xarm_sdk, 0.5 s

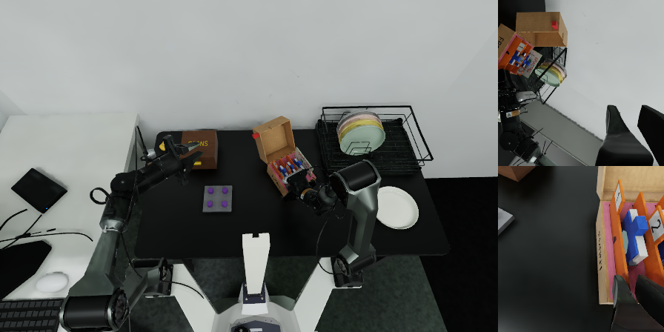R 321 -160 94, 65 33 -68, 45 -89 0, 12. L 284 146 424, 67 -69 -27, 50 15 85, 23. Camera -167 10 1078, 51 -2 -86, -5 -100 -1
right.set_servo_cartesian([320.7, -160.1, 94.3, 179.8, -46.9, 27.1])
right.set_gripper_position(101)
left.set_servo_cartesian([283.8, 145.7, 424.1, 107.6, 26.4, 52.2])
left.set_gripper_position(196)

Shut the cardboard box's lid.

right.set_servo_cartesian([284.2, -150.4, 145.5, 164.9, -41.9, 54.1])
right.set_gripper_position(288)
left.set_servo_cartesian([283.9, 145.6, 424.2, 107.6, 26.4, 52.2])
left.set_gripper_position(207)
